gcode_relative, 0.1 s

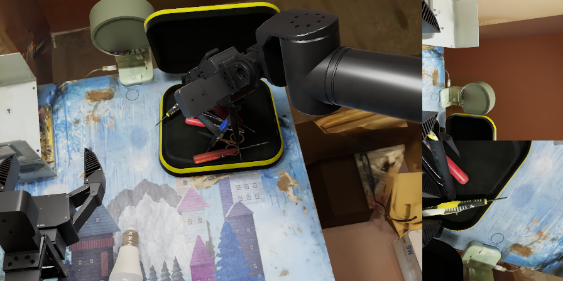R 612 -18 38, 35 36 -86, 85 27 46, 29. L 477 222 216, 95 -15 -27, -15 -99 0, 94. Camera 161 74 863, 39 -10 -92, -25 -97 0

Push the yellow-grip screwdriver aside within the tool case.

T1 G91 G1 X-0.4 Y0.5 Z0.0 A0.0 B0.0 C0.0 S30.0
